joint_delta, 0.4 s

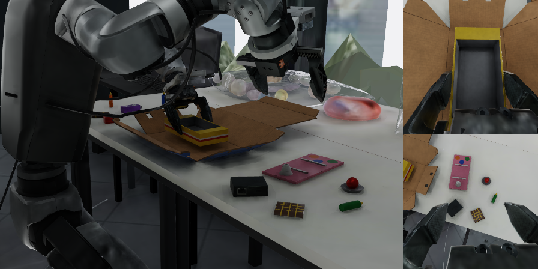R joints 18 -81 -56 -8 33 68 68, 221 -354 176, 58 19 -79, 31 -95 1, 86. L joints -59 44 -54 1 -27 33 -50, 280 -1 35, -1 -66 -75, -100 2 -1, 70. Camera -313 -909 326, 54 80 -27, 83 -56 0

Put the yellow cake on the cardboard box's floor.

L517487489525515473507489
